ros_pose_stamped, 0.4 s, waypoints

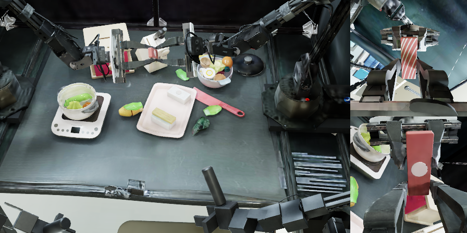R 12 -45 219, 3 98 -18, 70 11 71, 25. L -12 -30 239, -4 -99 16, 70 9 71, 25. Camera -916 -147 980, 67 4 -74, 5 -100 -1
right_pose: {position: {x: 0.0117, y: -0.0448, z: 0.2185}, orientation: {x: -0.298, y: -0.707, z: -0.597, w: 0.233}}
right_gripper: {position: 0.0255}
left_pose: {position: {x: -0.0117, y: -0.0299, z: 0.2393}, orientation: {x: 0.605, y: 0.233, z: -0.302, w: 0.699}}
left_gripper: {position: 0.0250}

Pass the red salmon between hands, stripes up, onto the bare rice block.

right_pose: {position: {x: 0.0106, y: -0.0448, z: 0.2185}, orientation: {x: -0.297, y: -0.708, z: -0.597, w: 0.233}}
right_gripper: {position: 0.0475}
left_gripper: {position: 0.0090}
